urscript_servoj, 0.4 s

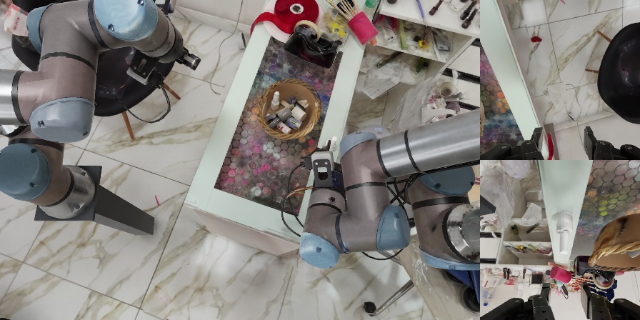R joints 182 -96 142 -96 -148 134, 86 -262 147, 86 -32 -40, 34 94 -2, 38. L joints 4 -110 122 -109 -65 -50, 272 127 269, 43 -9 -90, 51 84 16, 50. Camera -206 -8 897, 33 -1 -95, 0 -100 1
servoj([3.1761, -1.6829, 2.4819, -1.6693, -2.5835, 2.3400]) # right
rq_move(144) # right
servoj([0.0758, -1.9229, 2.1302, -1.9073, -1.1414, -0.8724]) # left
rq_move(110) # left

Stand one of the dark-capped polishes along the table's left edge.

servoj([3.1877, -1.6884, 2.4657, -1.6334, -2.5787, 2.3581]) # right
rq_move(145) # right
servoj([-0.0072, -1.5583, 1.9891, -2.1368, -1.1673, -0.7100]) # left
rq_move(111) # left
